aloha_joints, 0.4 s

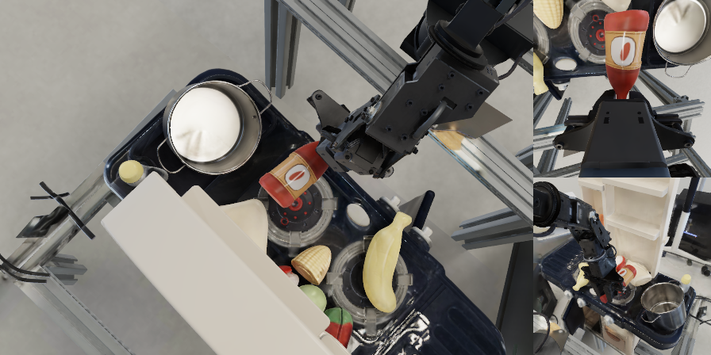R joints 4 -16 53 -13 54 16, 173 -25 83, -2 -22 -98, -9 -97 22, 15. Camera 321 13 751, -11 -10 -99, -66 75 0
[0.069, -0.286, 0.933, -0.230, 0.943, 0.280, 0.30]

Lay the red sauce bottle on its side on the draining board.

[0.072, -0.297, 0.925, -0.228, 0.950, 0.289, 0.00]
